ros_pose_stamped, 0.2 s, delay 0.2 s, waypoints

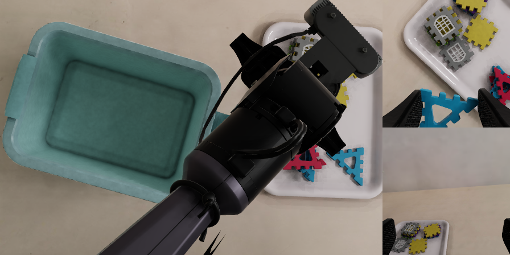R 188 -281 225, 99 11 -12, 9 -99 -12, 100. L 346 -52 136, 19 -23 -95, -72 -70 2, 52. Camera 264 103 729, 5 -6 -100, 3 -100 7
right_pose: {position: {x: 0.1877, y: -0.2814, z: 0.2250}, orientation: {x: -0.748, y: 0.004, z: -0.660, w: 0.075}}
right_gripper: {position: 0.0998}
left_pose: {position: {x: 0.3463, y: -0.0516, z: 0.1358}, orientation: {x: 0.911, y: -0.384, z: 0.134, w: 0.070}}
left_gripper: {position: 0.0516}

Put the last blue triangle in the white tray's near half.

right_pose: {position: {x: 0.1877, y: -0.2815, z: 0.2253}, orientation: {x: -0.747, y: 0.004, z: -0.660, w: 0.074}}
left_pose: {position: {x: 0.3380, y: -0.1019, z: 0.1158}, orientation: {x: 0.899, y: -0.411, z: 0.138, w: 0.066}}
left_gripper: {position: 0.0450}
